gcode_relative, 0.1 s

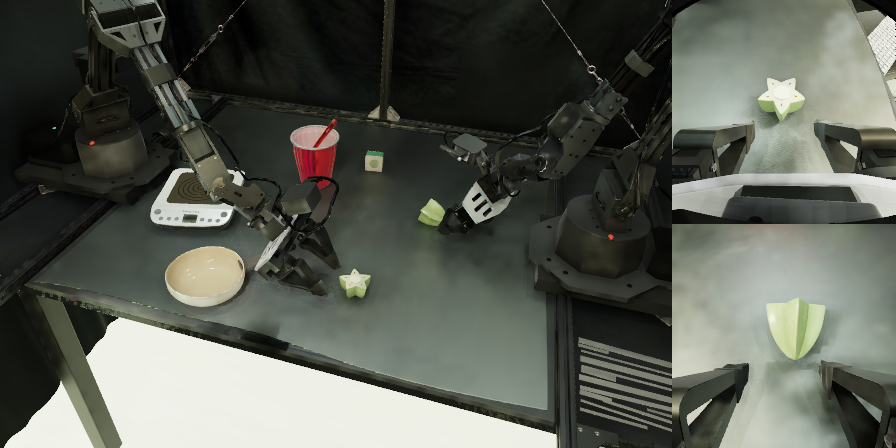R 32 -228 28, 23 61 -76, 93 -37 -2, 54. L -181 -64 29, 1 -81 -59, -100 -2 0, 54. Camera -789 -276 617, 76 25 -60, 31 -95 0

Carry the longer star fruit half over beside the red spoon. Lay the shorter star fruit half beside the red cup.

T1 G91 G1 X-0.1 Y-0.1 Z-3.0
T2 G91 G1 X0.4 Y0.6 Z-3.8
